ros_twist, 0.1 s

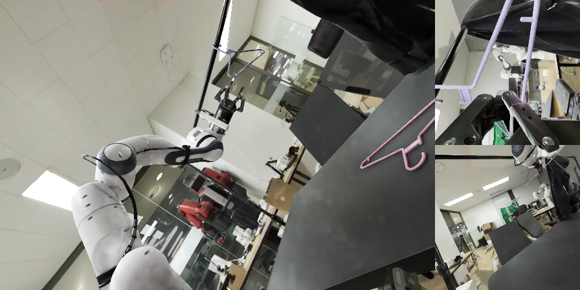R 753 -98 559, 42 -91 1, 1 0 -100, 49. Camera -58 -566 339, 68 71 18, 46 -22 -86

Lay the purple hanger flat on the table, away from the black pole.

twist: {linear: {x: 0.046, y: -0.090, z: -0.001}, angular: {x: 0.00, y: 0.00, z: 0.00}}
gripper: {position: 0.049}
